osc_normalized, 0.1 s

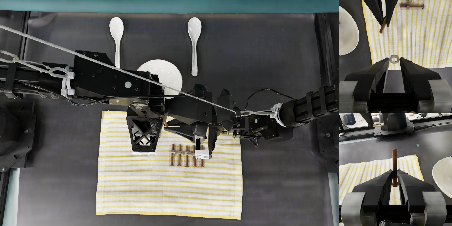R 7 12 85, 1 100 -10, 99 -2 -12, 4. L -8 60 158, -1 1 -100, -100 2 1, 14. Camera -162 6 797, 27 1 -96, 2 -100 -1

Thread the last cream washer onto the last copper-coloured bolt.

[0.000, 0.006, -0.004, 0.015, -0.016, -0.005, 1.00, 0.001, -0.011, -0.006, 0.000, 0.000, 0.000, 1.00]
